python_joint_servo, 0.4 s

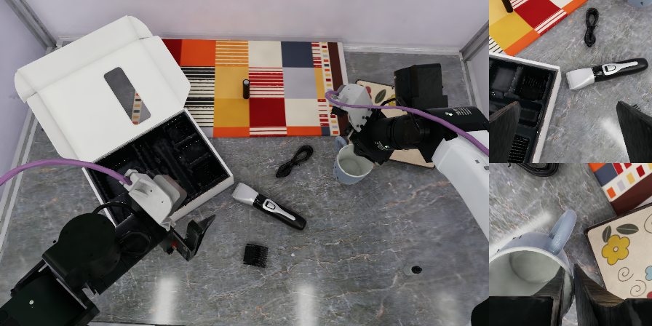R joints 7 107 87 -47 -20 -46, 410 -216 110, 31 39 -87, 84 -55 6, 7. L joints -36 52 39 -6 3 1, 260 104 212, 73 -60 -33, -64 -77 0, 86. Camera 129 8 757, 35 2 -94, 4 -100 0
right.servo_j([0.120, 1.868, 1.512, -0.820, -0.345, -0.806])
right.gripper.move(0.007)
left.servo_j([-0.633, 0.901, 0.679, -0.106, 0.059, 0.018])
left.gripper.move(0.086)

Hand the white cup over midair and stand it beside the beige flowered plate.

right.servo_j([0.091, 1.923, 1.421, -0.720, -0.411, -0.872])
right.gripper.move(0.000)
left.servo_j([-0.634, 0.901, 0.679, -0.104, 0.059, 0.018])
